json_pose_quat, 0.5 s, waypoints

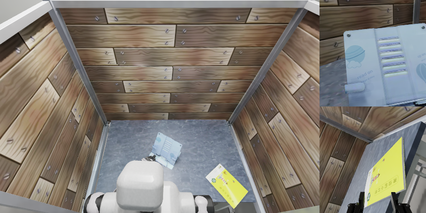R 10 -509 62, 93 -36 -11, -25 -37 -89, 44. L 380 -3 30, 79 -57 -22, -59 -80 -7, 4. Camera -86 -48 1173, 66 0 -75, 1 -100 0
{"right": {"position": [0.010, -0.509, 0.062], "rotation": [0.244, -0.548, 0.507, -0.619], "gripper": 0.044}, "left": {"position": [0.380, -0.003, 0.030], "rotation": [0.169, 0.733, -0.265, 0.603], "gripper": 0.004}}

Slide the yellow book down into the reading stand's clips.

{"right": {"position": [0.015, -0.509, 0.032], "rotation": [0.259, -0.421, 0.632, -0.597], "gripper": 0.045}, "left": {"position": [0.379, -0.003, 0.030], "rotation": [0.170, 0.732, -0.265, 0.604], "gripper": 0.000}}
